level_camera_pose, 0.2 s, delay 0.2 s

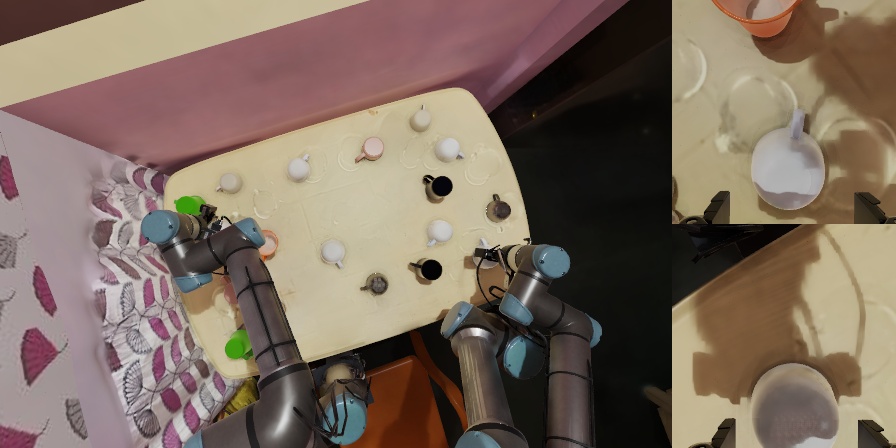R 502 1107 -47, 0 100 0, -98 0 20, 88. L -374 1071 33, 0 100 0, -37 0 -93, 87. Camera 1162, 1 100 5, 100 -1 0
R625777238500600500402500520088 L407768258500600500463500407087

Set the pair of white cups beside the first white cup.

R625786238500600500402500520088 L407768258500600500463500407088
